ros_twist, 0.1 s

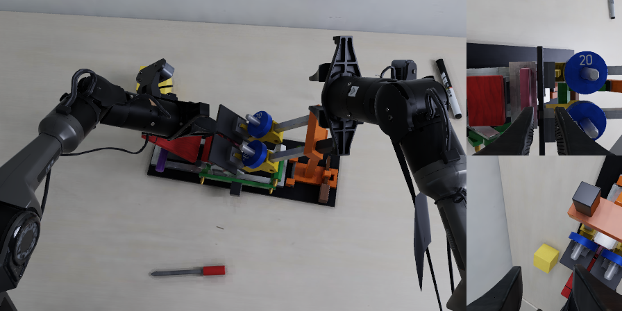R 411 -103 281, 50 37 -78, -82 -9 -57, 39. L 403 77 153, 22 -72 -66, -7 -69 72, 18. Camera -1 -14 951, 40 4 -91, 10 -99 0

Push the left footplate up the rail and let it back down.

right_twist: {linear: {x: 0.000, y: 0.000, z: 0.000}, angular: {x: 0.00, y: 0.00, z: 0.00}}
right_gripper: {position: 0.040}
left_twist: {linear: {x: 0.033, y: -0.010, z: -0.013}, angular: {x: -0.08, y: 0.02, z: 0.02}}
left_gripper: {position: 0.019}
